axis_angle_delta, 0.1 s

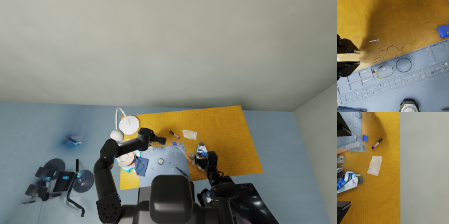R 353 -233 237, 78 11 -62, 14 -99 -1, 107. L 469 146 40, 0 -1 -100, -98 20 0, 14. Camera 75 17 1391, 45 -1 -89, 2 -100 2

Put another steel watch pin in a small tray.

left position: 2.2 1.0 -1.0; rotation: 0.08 -0.05 -1.00 9.8; gripper: 1.6
